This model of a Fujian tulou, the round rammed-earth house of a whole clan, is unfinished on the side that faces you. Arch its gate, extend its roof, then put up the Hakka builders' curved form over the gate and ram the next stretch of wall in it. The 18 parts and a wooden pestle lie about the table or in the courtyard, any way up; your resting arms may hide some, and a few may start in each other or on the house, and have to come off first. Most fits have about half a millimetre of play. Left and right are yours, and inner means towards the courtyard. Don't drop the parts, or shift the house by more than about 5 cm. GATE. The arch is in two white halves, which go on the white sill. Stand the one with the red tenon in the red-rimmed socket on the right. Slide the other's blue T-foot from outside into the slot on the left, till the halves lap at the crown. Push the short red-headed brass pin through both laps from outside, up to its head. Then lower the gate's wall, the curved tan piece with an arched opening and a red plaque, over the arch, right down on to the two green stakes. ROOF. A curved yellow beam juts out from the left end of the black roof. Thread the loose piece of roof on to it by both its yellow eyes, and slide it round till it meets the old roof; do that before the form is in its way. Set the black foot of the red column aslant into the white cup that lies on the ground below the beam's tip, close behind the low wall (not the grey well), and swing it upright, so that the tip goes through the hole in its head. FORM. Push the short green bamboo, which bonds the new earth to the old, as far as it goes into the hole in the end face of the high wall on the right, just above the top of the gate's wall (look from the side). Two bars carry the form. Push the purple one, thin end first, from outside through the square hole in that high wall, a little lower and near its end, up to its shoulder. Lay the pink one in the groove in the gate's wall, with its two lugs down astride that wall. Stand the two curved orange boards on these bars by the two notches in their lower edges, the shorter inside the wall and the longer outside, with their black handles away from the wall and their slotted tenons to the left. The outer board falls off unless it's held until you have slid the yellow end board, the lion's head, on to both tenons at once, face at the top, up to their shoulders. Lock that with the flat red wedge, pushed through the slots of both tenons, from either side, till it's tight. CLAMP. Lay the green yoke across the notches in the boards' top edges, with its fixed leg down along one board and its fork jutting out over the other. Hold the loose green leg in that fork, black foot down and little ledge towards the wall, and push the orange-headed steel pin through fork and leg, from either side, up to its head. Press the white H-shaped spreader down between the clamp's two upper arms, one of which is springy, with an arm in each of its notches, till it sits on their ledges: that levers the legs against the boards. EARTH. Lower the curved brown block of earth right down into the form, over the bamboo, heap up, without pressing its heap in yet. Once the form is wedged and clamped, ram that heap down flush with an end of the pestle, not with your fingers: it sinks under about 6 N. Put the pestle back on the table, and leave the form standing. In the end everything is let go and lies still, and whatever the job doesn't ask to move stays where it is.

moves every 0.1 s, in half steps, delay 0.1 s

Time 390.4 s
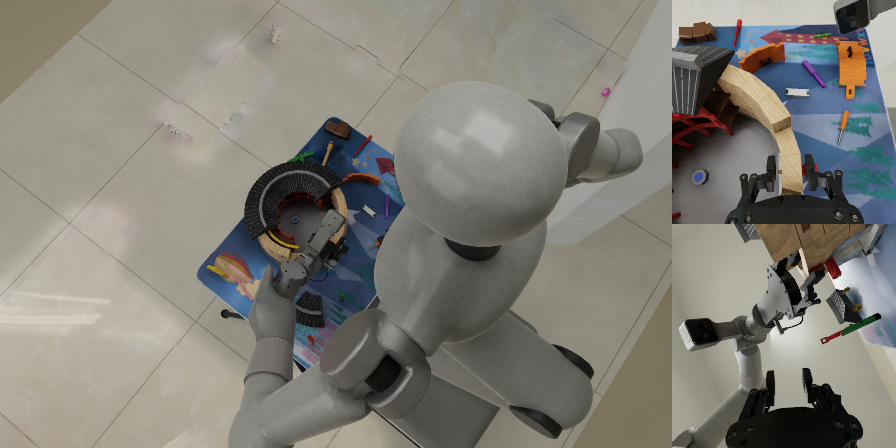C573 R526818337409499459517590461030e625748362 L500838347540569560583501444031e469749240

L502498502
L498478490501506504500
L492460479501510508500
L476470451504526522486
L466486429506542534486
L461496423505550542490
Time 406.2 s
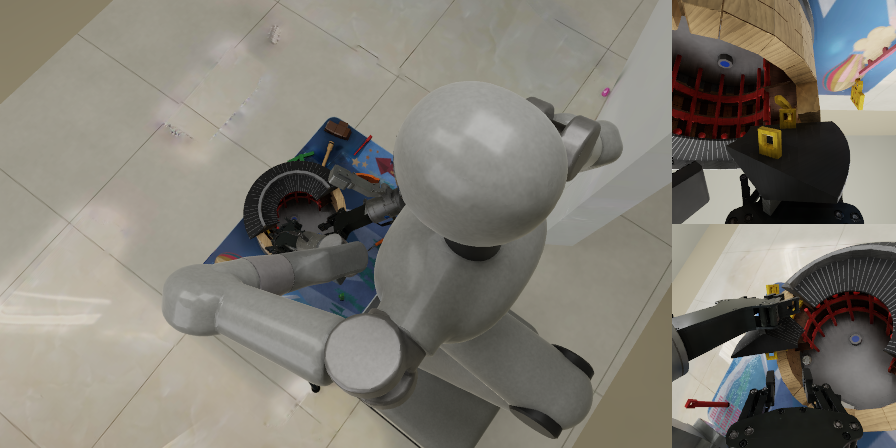C573 R489816343418556484511542590030e618752367 L461818343440570538448502415007e452719289

R467518469515508506500 L501506492
R461522474511506504500 L501506492
R474512488507502503500 L501506492
R489502496 L501506492
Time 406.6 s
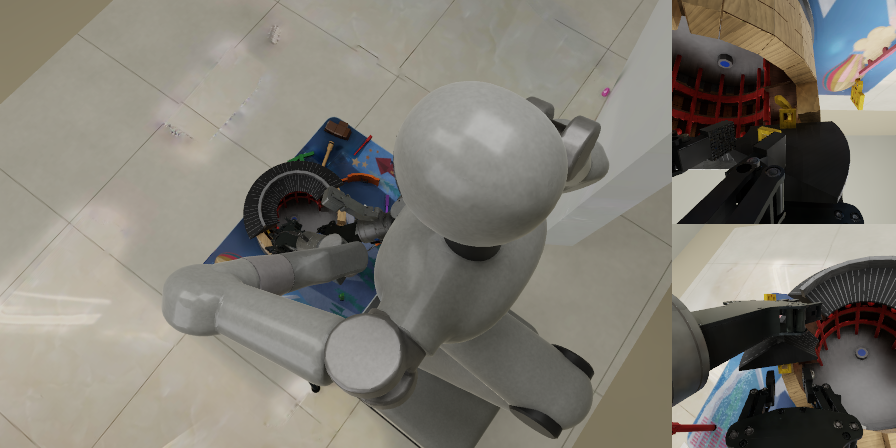C573 R482819338416553495514532594030e613757360 L461818343440570538448502415007e452719289

L501506492
L501506492
L501506492
L501506492
L501506492
L501506492
L501506492
L501506492
L501506492
L501506492
L501506492
R494506499 L501506492
R488510498 L501506492
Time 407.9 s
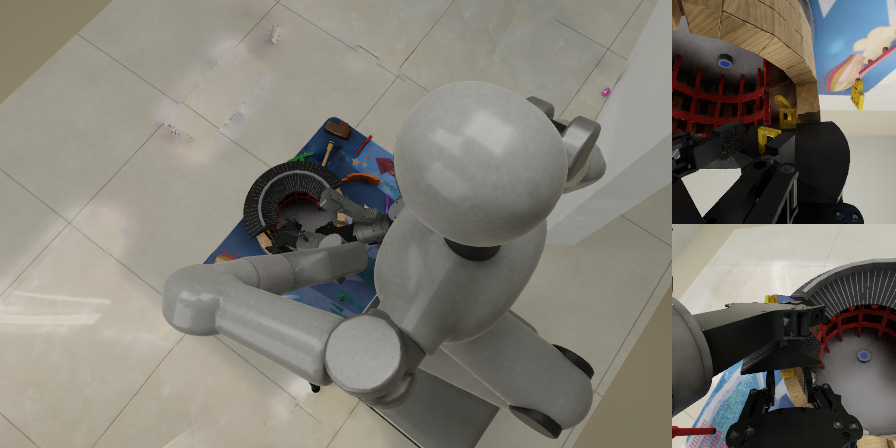C573 R482820337415553495514531594030e612758360 L461818343440570538448502415007e452719289

R486508498 L501506492
R488504498 L501506492
R488504498 L501506492
R486504498 L501506492
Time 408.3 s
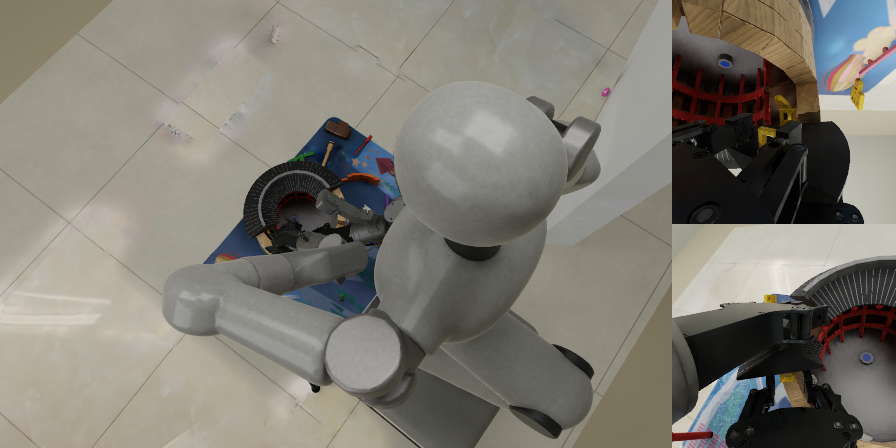C573 R479822337416553495514531594030e609759359 L461818343440570538448502415007e452719289

R488504500 L501506492
R494502499500500502490 L501506492
R496500499500500502490 L501506492
R498500498500500500474 L501506492
